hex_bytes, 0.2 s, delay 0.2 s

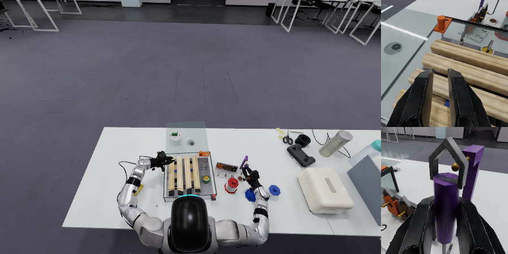R 332 902 460, -30 9 95, 95 -1 30, 17. L -89 866 489, 83 38 40, 44 -1 -90, 13. Camera 1027, 1 76 65, 100 -2 0

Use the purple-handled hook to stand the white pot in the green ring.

7FC81F829800800800FFF800800800800800800DC9
